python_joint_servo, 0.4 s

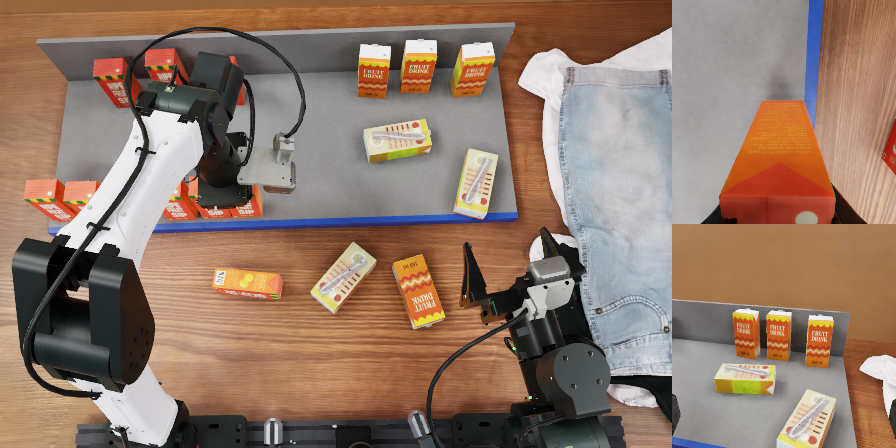R joints 9 -3 0 -4 -2 0, 237 -203 200, 98 19 -2, 19 -98 0, 93. L joints -13 109 86 -66 5 76, 349 155 112, 1 -10 -99, -100 -3 -1, 29. Camera 38 2 901, 31 1 -95, -1 -100 -2
right.servo_j([0.160, -0.057, 0.003, -0.064, -0.036, 0.000])
right.gripper.move(0.093)
left.servo_j([-0.220, 1.896, 1.501, -1.145, 0.089, 1.322])
left.gripper.move(0.029)

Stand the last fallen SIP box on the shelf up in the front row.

left.servo_j([-0.219, 1.886, 1.474, -1.100, 0.116, 1.340])
left.gripper.move(0.022)
